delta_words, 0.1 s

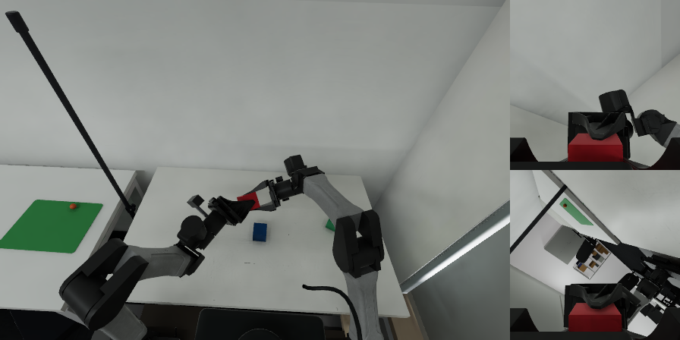R -6 618 458, -94 30 -15, 31 63 -71, 45. L -10 628 455, 60 -20 77, 40 -76 -51, 47. Camera 853, 1 72 69, 100 -2 0

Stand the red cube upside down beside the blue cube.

R close 39 L close 44
